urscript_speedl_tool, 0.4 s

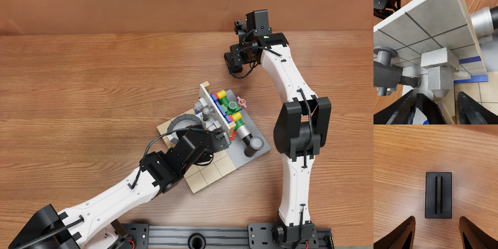R 184 784 557, -13 87 48, 97 0 25, 48. L 53 730 254, 43 62 66, 41 52 -75, 43. Camera 888, 0 93 36, 100 0 0

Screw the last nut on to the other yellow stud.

speedl(in_tool([0.000, 0.000, 0.000, 0.00, 0.00, 0.00]), a=5) # right
rq_move(124) # right
speedl(in_tool([0.000, 0.003, 0.025, -0.06, -0.01, -0.06]), a=5) # left
rq_move(136) # left
